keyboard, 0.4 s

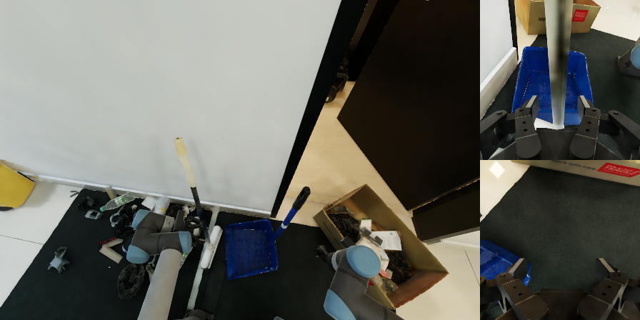R 316 861 65, 2 100 3, 59 1 -80, 85. L -198 929 199, 82 56 -10, 1 -20 -98, 50. Camera 1198, -3 83 55, 100 3 0

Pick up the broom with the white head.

L> d7 w1
